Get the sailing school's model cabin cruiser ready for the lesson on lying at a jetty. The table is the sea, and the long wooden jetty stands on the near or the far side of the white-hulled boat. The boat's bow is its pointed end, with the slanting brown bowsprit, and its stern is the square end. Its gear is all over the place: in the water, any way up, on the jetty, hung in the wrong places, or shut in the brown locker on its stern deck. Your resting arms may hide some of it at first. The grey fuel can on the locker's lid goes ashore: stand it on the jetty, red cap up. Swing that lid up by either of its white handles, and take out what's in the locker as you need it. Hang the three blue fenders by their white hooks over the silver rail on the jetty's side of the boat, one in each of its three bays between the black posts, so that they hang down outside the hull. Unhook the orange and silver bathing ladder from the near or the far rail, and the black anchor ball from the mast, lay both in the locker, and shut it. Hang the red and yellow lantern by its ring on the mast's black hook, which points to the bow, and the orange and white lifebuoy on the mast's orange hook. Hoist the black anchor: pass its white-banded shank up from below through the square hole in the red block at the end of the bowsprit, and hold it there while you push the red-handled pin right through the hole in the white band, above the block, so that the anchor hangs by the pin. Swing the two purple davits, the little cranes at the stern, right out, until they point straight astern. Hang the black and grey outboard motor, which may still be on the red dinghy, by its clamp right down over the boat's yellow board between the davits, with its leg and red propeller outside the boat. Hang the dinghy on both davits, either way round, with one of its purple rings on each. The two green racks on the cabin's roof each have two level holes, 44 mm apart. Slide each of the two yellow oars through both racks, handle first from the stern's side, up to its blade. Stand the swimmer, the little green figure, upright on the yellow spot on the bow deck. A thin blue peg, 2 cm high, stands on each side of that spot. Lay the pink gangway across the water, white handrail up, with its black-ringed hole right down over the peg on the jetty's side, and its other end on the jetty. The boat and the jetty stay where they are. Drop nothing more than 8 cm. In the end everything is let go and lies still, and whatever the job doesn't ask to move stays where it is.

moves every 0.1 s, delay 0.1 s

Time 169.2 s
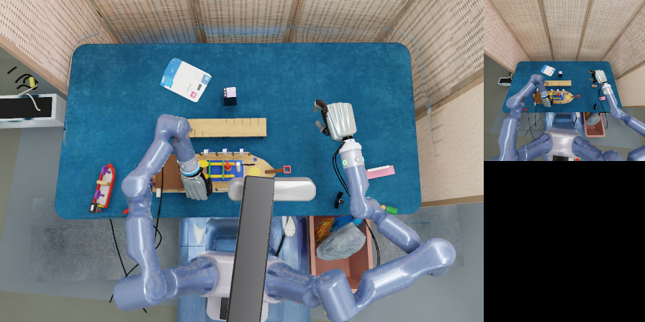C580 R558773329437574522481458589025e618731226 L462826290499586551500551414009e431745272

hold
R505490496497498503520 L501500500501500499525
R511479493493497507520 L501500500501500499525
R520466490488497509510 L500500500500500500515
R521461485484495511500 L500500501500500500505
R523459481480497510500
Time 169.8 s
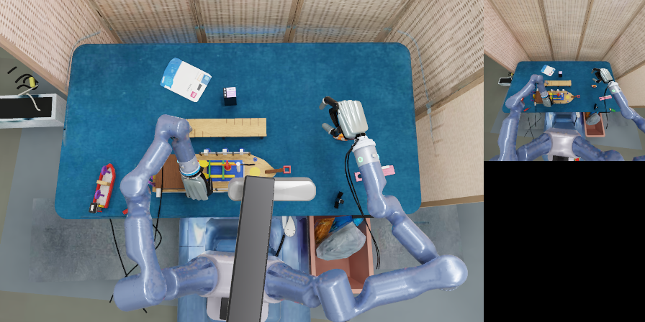C580 R564760325425566507482470594041e617718218 L463826290500586552500552414025e430745271

R522462476476499509500
R517467473475502506500 L500490493
R515475471473505504500 L500479487
R511486470473508500500e473466496 L498476487
R510493470474511496500e478476500 L498478489
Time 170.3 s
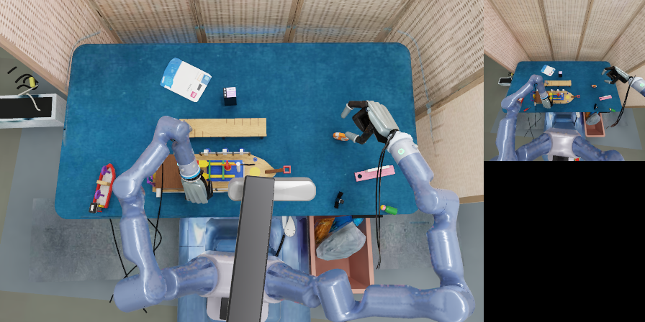C580 R573745314417554487490509599041e608699209 L463821286500586551499551414026e426743271

R509506469476512490500 L499487494
R508511471478514489500 L499496499
R506520471480515487500
R506524472482516485500
R504530472484516483500
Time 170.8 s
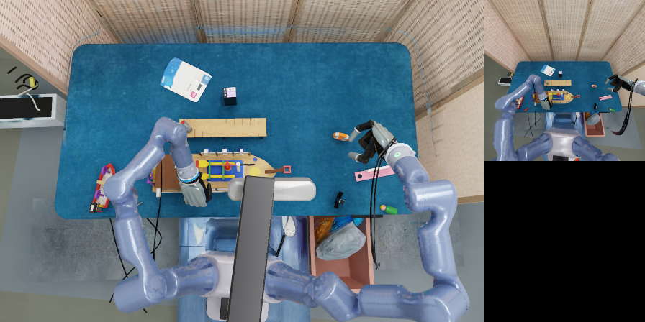C580 R576751298422561488525549584041e599691213 L463817284501586551500551414026e422740270

R503534473486517482500
R503537474488517482500
R503538476490517483500
R503531481493513487500
R502523486495509490500
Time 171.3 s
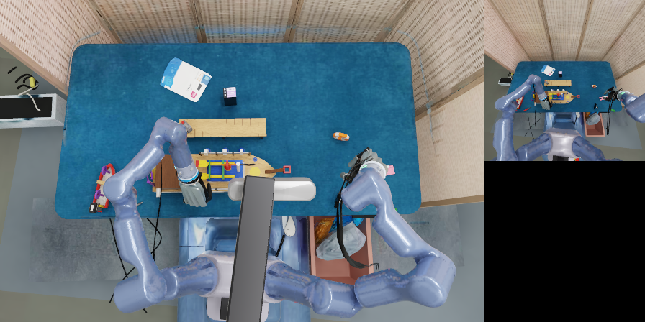C580 R577769286438578499563551559041e595691225 L462817284501586552500552414026e422740270

R501511493498504494500
R500503497
hold
hold
hold
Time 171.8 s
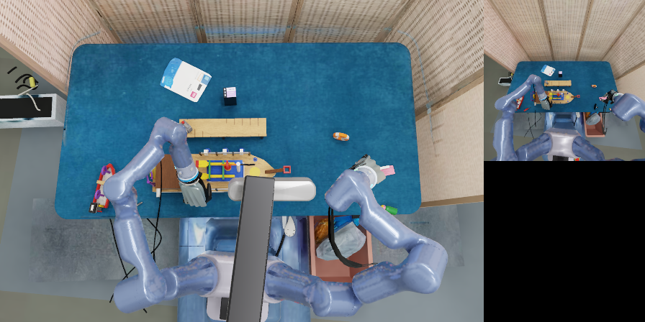C580 R577771284442582499567548556042e591693233 L462817284500586552500552414026e422740270

R501513494499506496500
R501525488498512492500
R502540480497515487500
R503548478499519484500
R504552475499519484500
R505552476501519485500
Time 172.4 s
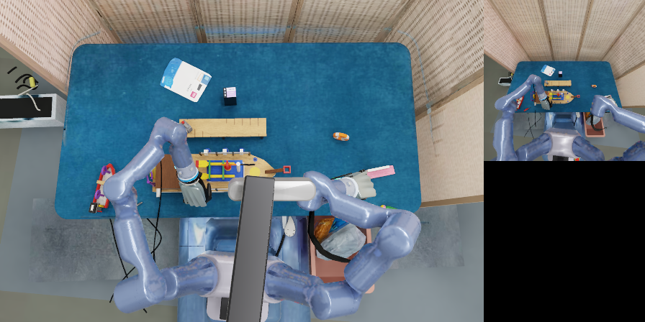C580 R578789277460590516588533533042e583701248 L462817284500586552500552414026e422740270

R506553477503520486500
R507553478505520487500
R508553479507519488500
R508554479509518489500
R509552480511517491500
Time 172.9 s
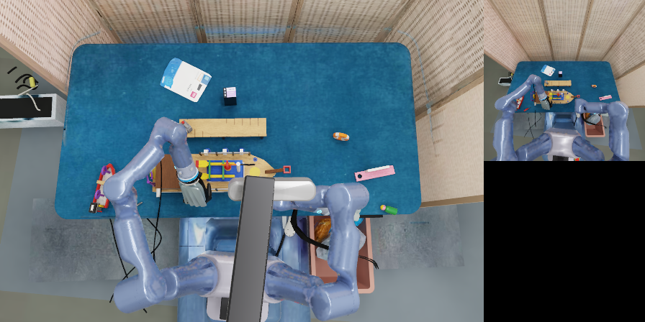C580 R582816268493592539600509498042e565726265 L462817284500586552500552414026e422740270

R510550481512517492500
R511547484513515494500
R510545485514513495500
R508535493510509497500e502538494
R506527499505505499500e504528494
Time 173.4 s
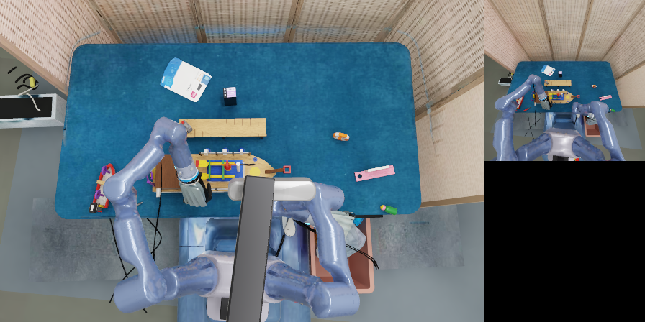C580 R588841261518578560595501470042e558752266 L462817284500586552500552414026e422740270

R506520507502502499500
R504518510
R504516511
R504516510
R502510505
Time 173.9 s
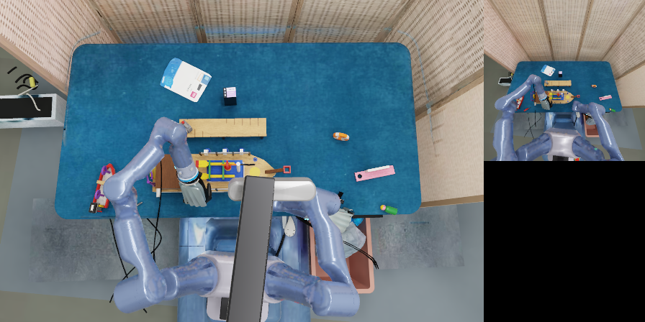C580 R590849265520577561595500469042e558760264 L462817284500586552500552414026e422740270

R501503501
R500501498
hold
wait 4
R500501499500500500460
R500501500500500501460
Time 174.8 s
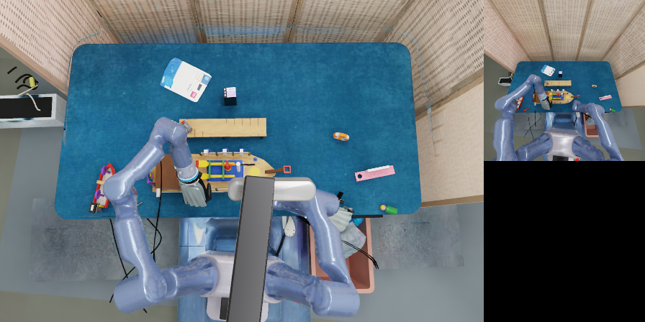C580 R590851266520577561595500469030e557761263 L462817284500586552500552414026e422740270

R500501500500500501485
R500500500500500500493
R500500500500500500493
R500500500500500500493
R500488500 L490501498500506504506
R500476500 L480503496500513507506
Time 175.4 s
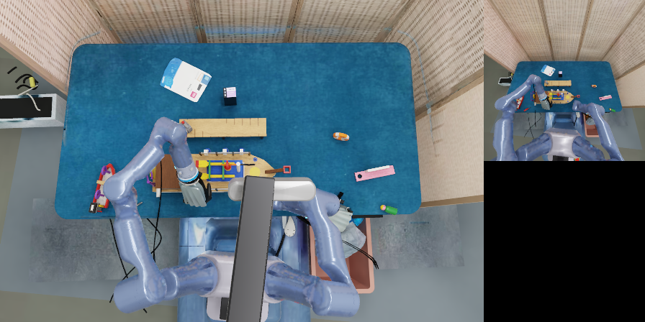C580 R591850266520577561595501469011e558760264 L462817284501586552498552414027e422740270

R504468504500497499493 L469504494500520511505
R507465506500494499493 L462505493500524513500
R520463511500485497493 L459504492500526514500
R532463516500477495493 L459504491500526513500
R537463519502474492493e521477500 L460503491499527513500
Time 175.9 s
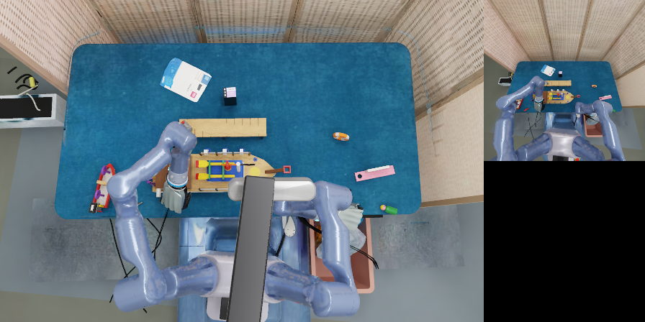C580 R597834268512577563599498484011e563747266 L445819280504586551456547424029e424738271

R536463521504474492493e520483498 L460503492499527513500e500486501
R536464520505474490493 L461503492499527512500e500485501
R537463520506473489493 L463502492499526511500
R535464519505473488493 L466502492498526510500
R535464520506473487493 L467503492498525509500
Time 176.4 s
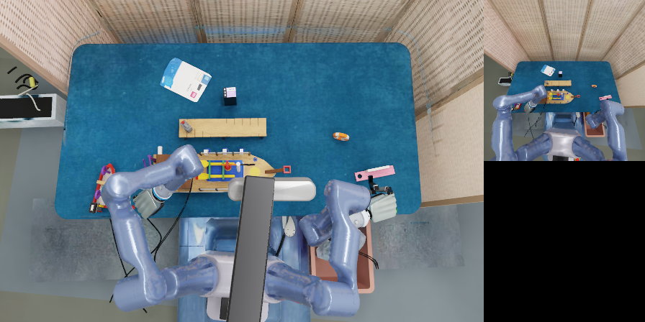C580 R618813279491570571591478534011e574741265 L423821275510589545414530459029e423734271

R534465521505473486493 L468504492498525509500
R533465520503474486493 L469504491498526509500e499498500
R532463522501473486493 L471505490498528508500e501500500
R531462523499473486493 L471506491497529508500
R529463523497474488493 L473509490497529508500
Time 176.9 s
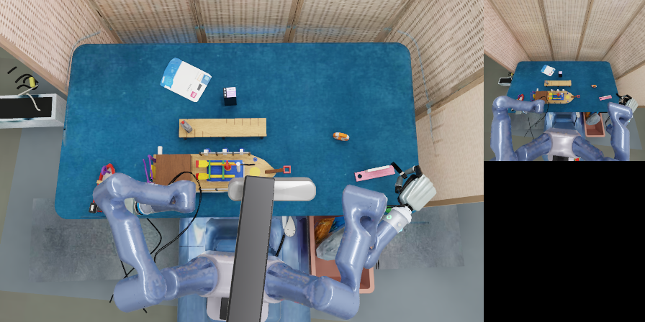C580 R635793291474570566558456569011e585743261 L407823270515592535401514504029e421736270

R527465522494474490493 L475511488498529507500
R521474516493480493493 L478514488497530506500
R515482511494487495493 L480516488497531506500
R506492505496493498493 L484519488498531506500e512545492
R502497501 L486522487498531505500e515552487
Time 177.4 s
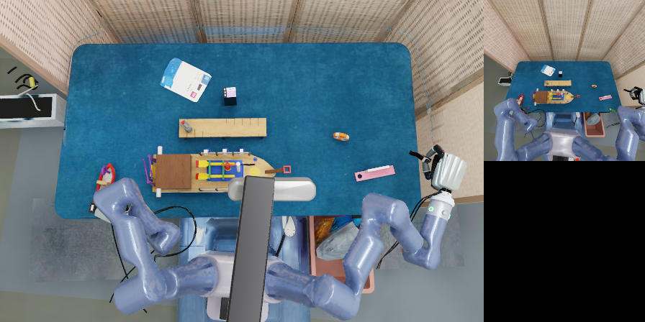C580 R644781299464578551528458586011e594738257 L395830265520595524416504554029e421751266

L490526488498530505500
L492527488499528504500
L497523490500522502500
L498518492500517502500e504529478
L500509497500509501500e506516489
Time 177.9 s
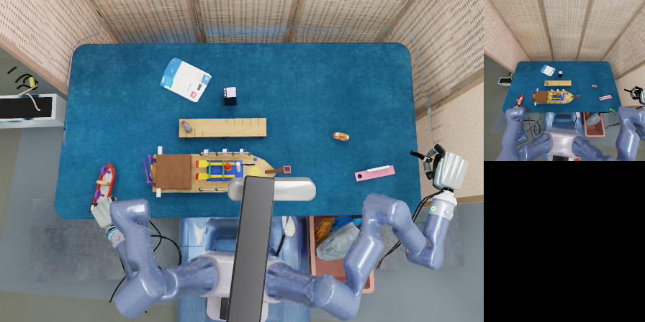C580 R644781299464579550528458586011e594738257 L391842260523596515446500584029e424771257

L501503498499503501500
hold
hold
hold
L502508502
L504515504
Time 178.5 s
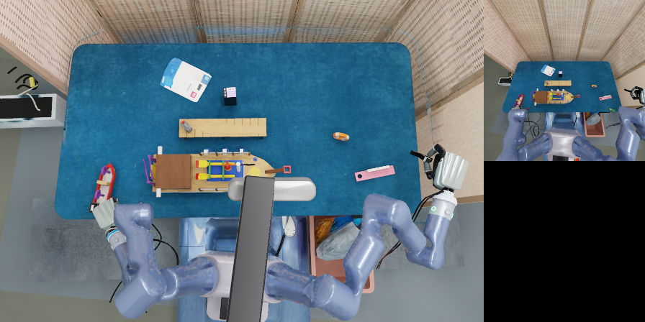C580 R644781299464579550528458586011e594738257 L391843260522597514448500586029e425775255

L504511502
L503509501
L502510502500499500500
L503511501
L502508501
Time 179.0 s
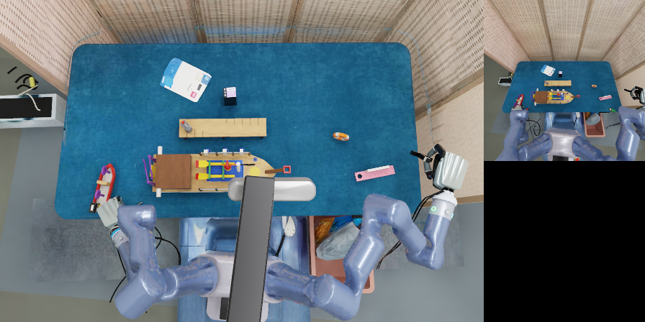C580 R644781299464579550528458586011e594738257 L392849261522597513448500585029e427776254

L502506501
L501506501
L502507500e495501497
L501505499e493500498
L501504501
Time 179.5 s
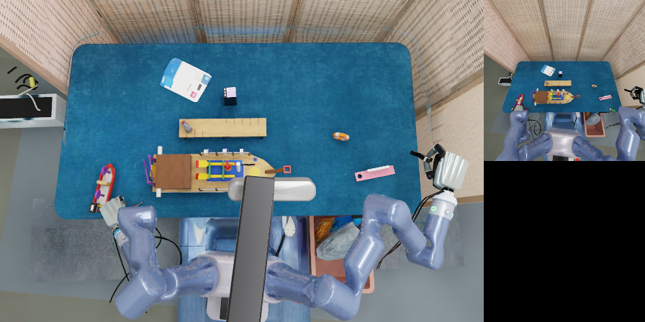C580 R644781299464579550528458586011e594737257 L393852261522597513448500585029e427777253

L500504502
L501503500
L501502499
hold
hold
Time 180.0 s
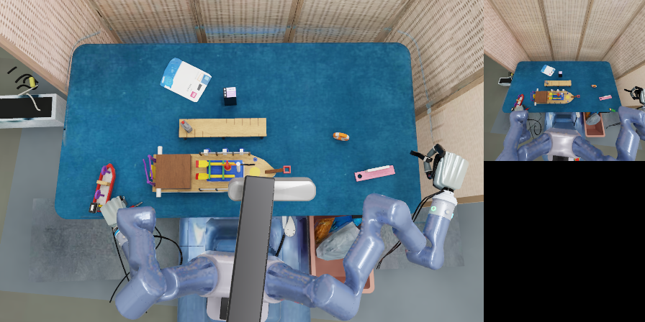C580 R644781299464579550528458586011e594737257 L393853262522597514448499585029e426777253

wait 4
L500503499500499500491
L500504499500499500491
L501505498500499499483
L501505498499500499484
L500503500499500499489
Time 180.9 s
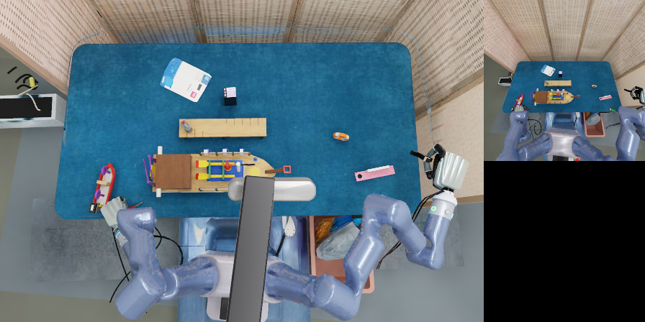C580 R644781299464579550528458586011e594738257 L393854261522597514447499585012e426778252

L501500500500500500491
L501500500500500500495
L501500499500500500495
L500500500500500500495
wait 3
R491509502499499500493 L500488500
R481518504498498500493 L501475500
R467529506496495501493 L502465505499498503491
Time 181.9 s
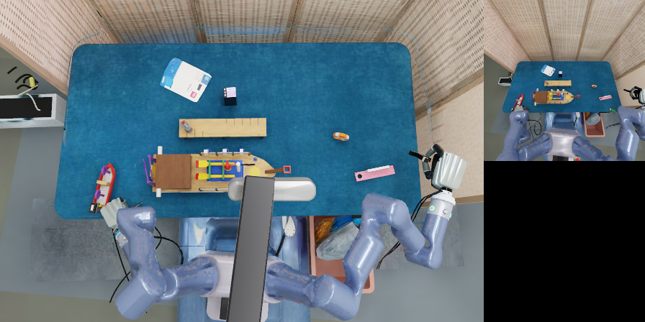C580 R641785299464580548527460587011e592739258 L394849261522597514447500585012e427773256

R461534506494493501493 L504462508496495505491
R458537504493493502493 L513460514491487507491
R458537502492493503493 L521460518487480510491
R457536500492493503493e484507507 L532463519489481504491e535420535
R456536498492493503493e484505506 L537467515492482497491e526422520
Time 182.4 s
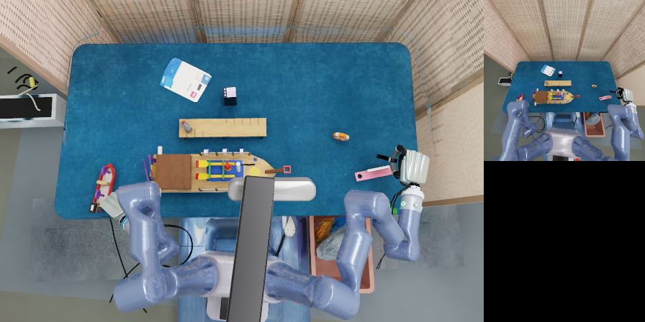C580 R623801301458584534518471594011e584746262 L400832265508600500430506571012e434753269

R454535497492494504493 L535473509494485494491
R454535496491494503493 L534477508497487492491
R454533496492495503493 L532480505497489491491
R455533496493495502493 L534481505498490489491
R454532496494496502493e478506503 L539481504497490486491
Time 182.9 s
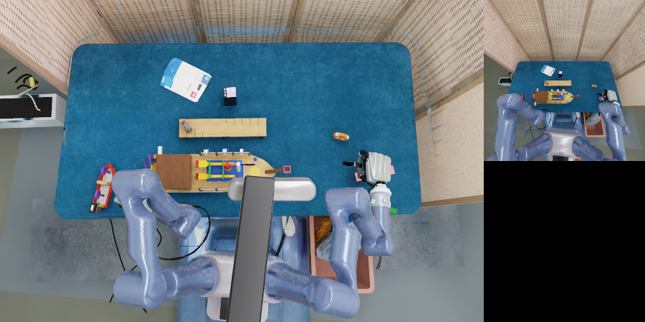C580 R599819299451586517509485599011e573750265 L417820268521597491418522552012e438723273

R453531496494496502493e478504503 L544481503497490484491
R451530498495497502493 L547482503498490482491e490462486
R452530498495497501493 L548484501498491480491e488467485
R452529497495498500493 L552485501498492478491
R453528498496498500493 L554486500498492476491
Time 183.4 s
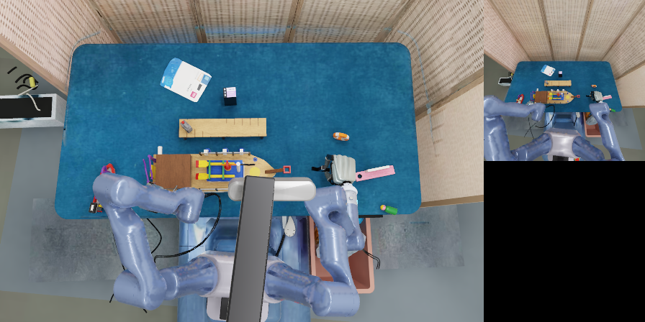C580 R575835297450586505502495600011e559754265 L441812268552585490422551537012e432705267

R458525499497498500493e482504498 L554488500497492475491
R464521499e489502498 L554489499496493474491
R471516500498500501493 L555491499496493474491
R475514499 L556493498496494474491
R488508500 L556496498495495474491
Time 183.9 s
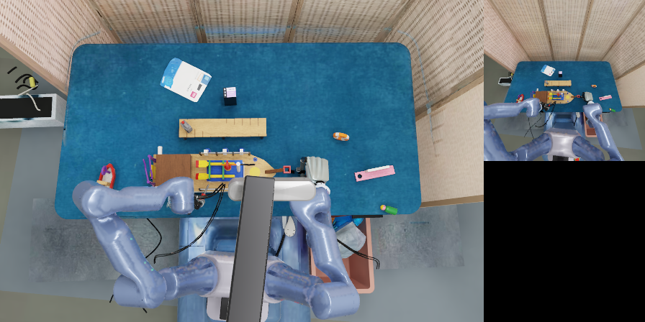C580 R556846297450587500499499600011e550756264 L473806268587549495454585524012e421704262

R496503499 L556498498495495474491
Re508499502 L556500498494495474491
Re509498502 L557502498494496474491
L556505499493495476491
L556507499493496477491
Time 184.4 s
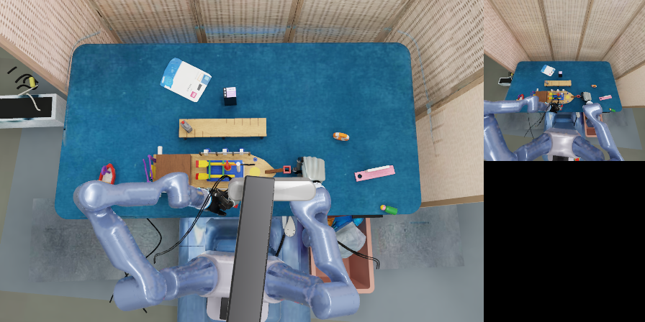C580 R555847297450587500499500600011e550756264 L499806267600508499492599514012e416716265

L554510501493496479491
L552513502493495481491e517547509
L548517503493494486491e523543507
Re507499501 L546519504493494489491
Re508499501 L542523506494492493491
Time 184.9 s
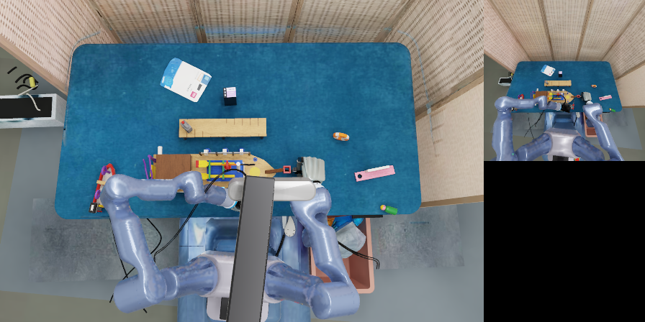C580 R555847297450587500499500600011e551756264 L526813270597476509523597504012e423739270

L538526509494489497491
L528523507496492500491
L520519506498494502491
L510511503499496502491
L504503498
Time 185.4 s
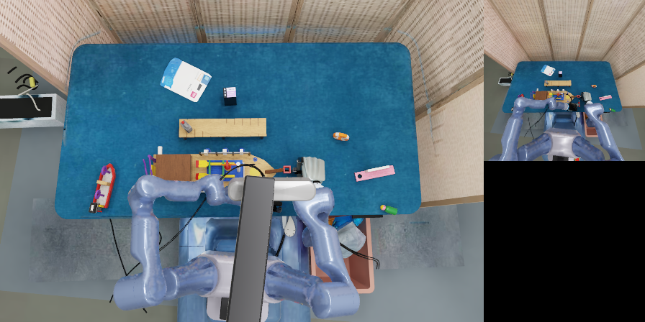C580 R555847297450587500499500600011e553756265 L540823275593475528526597500012e436750271

hold
hold
hold
R500500499501497499493
R500500499501495499493
R496501499501496499493
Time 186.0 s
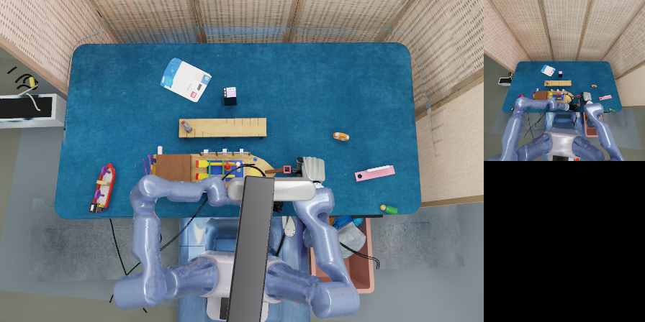C580 R554847297451587499497499600011e553756264 L541824275593475527526597500012e438750271

R492501500501497500493
R489501499
R488500500
R489500500e503499501
R493500500e506499501
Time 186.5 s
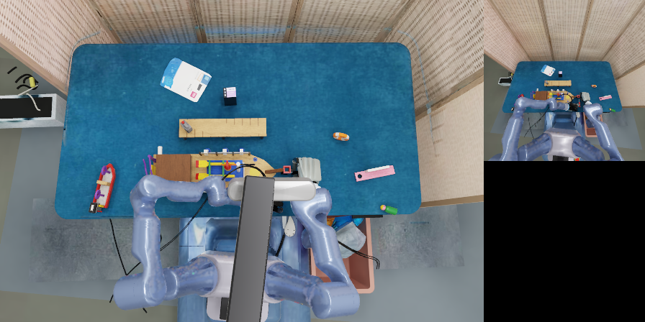C580 R550847297451587498493498600011e551757264 L541824275593475527526597500012e438750271

R495499501
R494500500
R493499500
R493499500
R496500500
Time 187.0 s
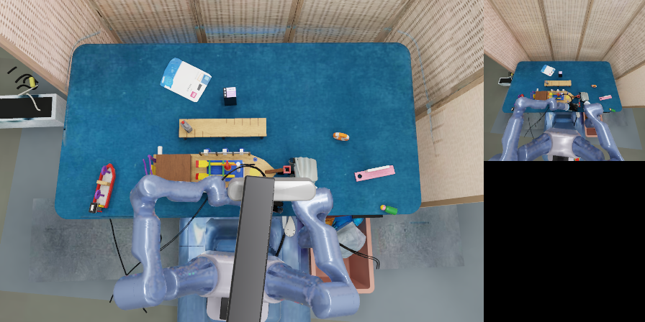C580 R547847297451587498494498600011e552757264 L541824275593475527526597500012e438750271

hold
hold
hold
R499499500
R500496500
R500495500
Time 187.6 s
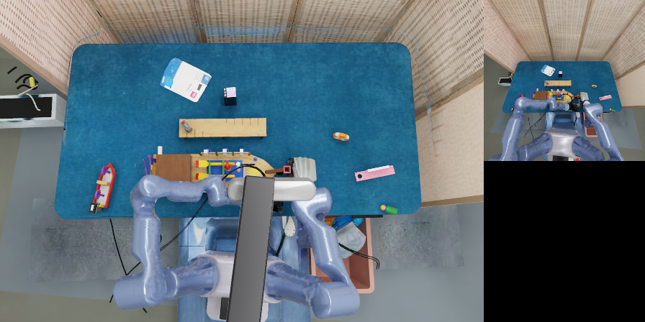C580 R547846296451587498493499600011e551756264 L541824275593475527526597500012e438750271

R500494501
R500493501
R500492501
R499493501
R499493501
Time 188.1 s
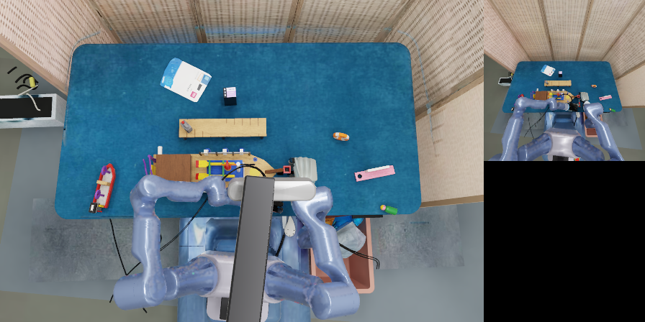C580 R547844296451587498493499600011e551754265 L541824275593475527526597500012e438750271

R500492501
R500493501e505494502
R500493502e505494502
R500493501
R500493500
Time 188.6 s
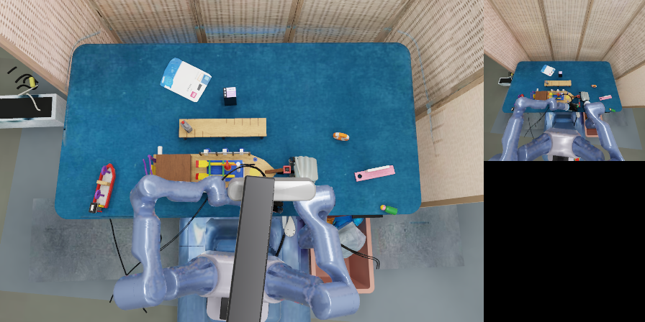C580 R547840296451587498493499600011e552751266 L541824275593475527526597500012e438750271

R500493501
R500492501
R500493501
R500494501
R500496501
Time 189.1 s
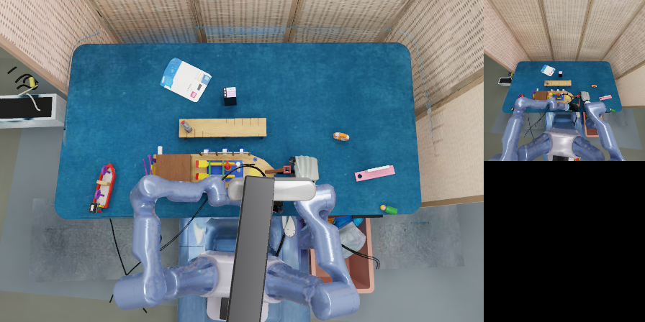C580 R547838296451587498493499600011e552748266 L541824275593475527526597500012e438750271

R500498501
hold
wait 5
L500501503
L499502506
L499502508
